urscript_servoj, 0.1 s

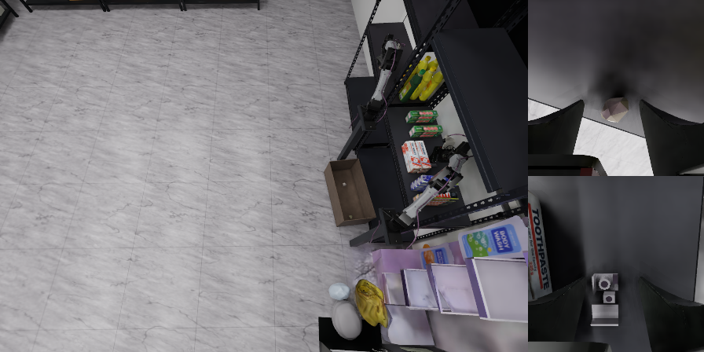R joints 45 145 126 -39 -25 -35, 377 52 23, 4 63 -78, 100 -5 1, 66. L joints 73 136 115 -49 23 49, 191 881 25, 46 17 -87, 34 -94 0, 70. Camera -775 -710 1487, 0 40 -92, 100 -1 0
servoj([0.7835, 2.5310, 2.1944, -0.6886, -0.4320, -0.6171]) # right
rq_move(63) # right
servoj([1.2737, 2.3814, 1.9986, -0.8611, 0.4076, 0.8614]) # left
rq_move(50) # left

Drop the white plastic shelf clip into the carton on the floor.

servoj([0.7873, 2.5423, 2.1777, -0.6811, -0.4405, -0.6168]) # right
rq_move(62) # right
servoj([1.2740, 2.3875, 2.0005, -0.8711, 0.4098, 0.8566]) # left
rq_move(49) # left
